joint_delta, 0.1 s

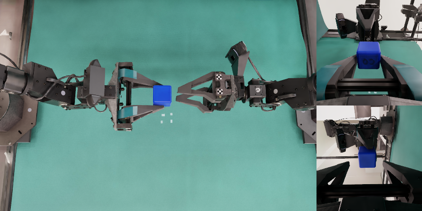R joints -2 3 57 -2 -61 92, -1 -33 188, -1 100 1, -1 1 -100, 62. L joints -2 2 53 -2 -53 1, -3 19 183, 1 -100 -5, -100 -1 1, 40. Camera -164 14 792, 22 1 -97, 1 -100 -1

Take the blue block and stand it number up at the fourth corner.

R504353604508543496501 L463401540498676504460
